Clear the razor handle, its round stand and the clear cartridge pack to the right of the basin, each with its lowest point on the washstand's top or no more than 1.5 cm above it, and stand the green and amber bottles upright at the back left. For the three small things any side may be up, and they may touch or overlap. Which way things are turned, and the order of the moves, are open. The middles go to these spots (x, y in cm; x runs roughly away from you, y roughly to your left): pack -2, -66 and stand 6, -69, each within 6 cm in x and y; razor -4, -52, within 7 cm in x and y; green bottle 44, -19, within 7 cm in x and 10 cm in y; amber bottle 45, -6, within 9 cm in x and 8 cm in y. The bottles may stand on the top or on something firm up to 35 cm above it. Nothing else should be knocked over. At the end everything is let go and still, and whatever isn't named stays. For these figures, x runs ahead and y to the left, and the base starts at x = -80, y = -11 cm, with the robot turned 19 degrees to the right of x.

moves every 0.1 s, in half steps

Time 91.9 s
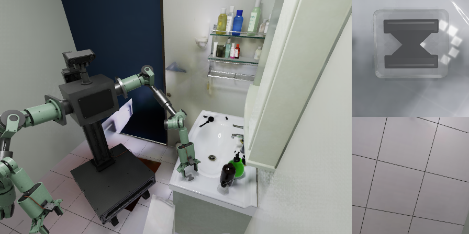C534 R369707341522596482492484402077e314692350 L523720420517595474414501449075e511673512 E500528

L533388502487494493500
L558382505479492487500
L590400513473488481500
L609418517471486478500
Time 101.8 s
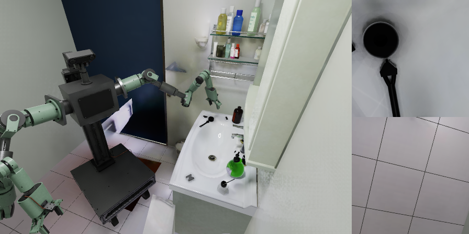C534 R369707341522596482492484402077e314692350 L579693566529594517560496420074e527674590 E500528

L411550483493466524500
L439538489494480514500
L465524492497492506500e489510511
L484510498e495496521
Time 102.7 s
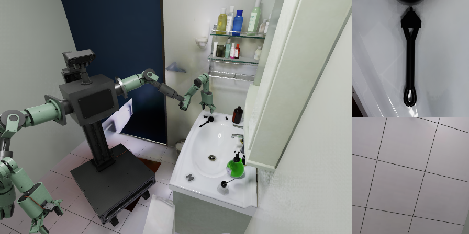C534 R369707341522596482492484402077e314692350 L567701564517597517571500429070e524680586 E500528

L493522493497500503462
L483550480490502510470
L475574471486502517490e470528524
L476588476488500514506e463530533
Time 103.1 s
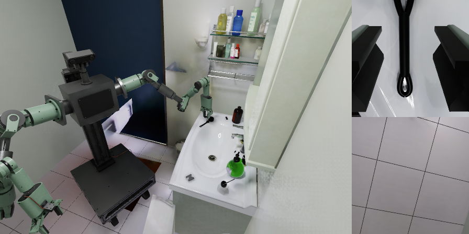C534 R369707341522596482492484402077e314692350 L564712559511599509570499428033e519685588 E500528

L482592484494500508500
L489572491
L496546499
L499532501
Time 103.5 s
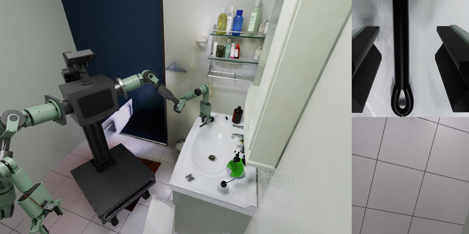C534 R369707341522596482492484402077e314692350 L563726557508599507570500428034e513690591 E500528

L499524501
L500512500500500500466
L500504500500500500466
L500500500500500500477
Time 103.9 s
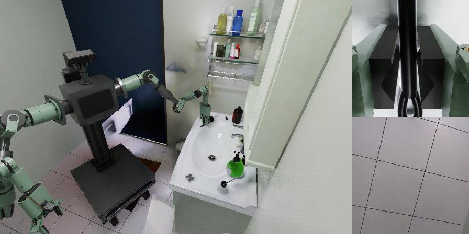C534 R369707341522596482492484402077e314692350 L563728557508599507570500428011e512691592 E500528

L500500500500500500490
L500500500500500500490
L500498500500500500490
L500488500
L500478500
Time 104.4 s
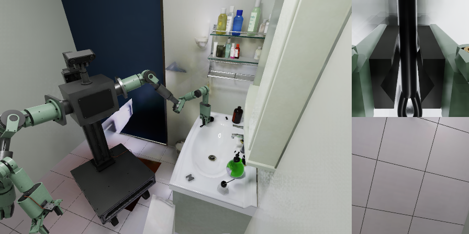C534 R369707341522596482492484402077e314692350 L562727558508599508570500428011e513690592 E500528

L500456500
L500438500
L501448499
L501466499
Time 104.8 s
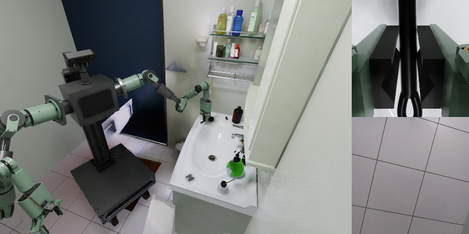C534 R369707341522596482492484402077e314692350 L562718558507599508570501428011e517687590 E500528

L500484500e510482513
L500494500e504488516
hold
hold
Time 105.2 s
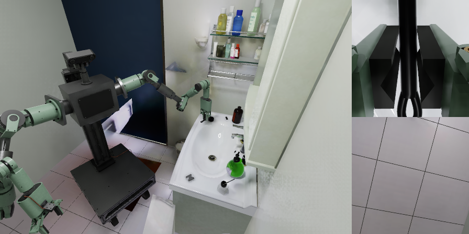C534 R369707341522596482492484402077e314692350 L563716558508599508570500429011e518685590 E500528

hold
L496496487500504500490
L492494474500506500490
L481488446500518500490
L470482423500530500490e519486468
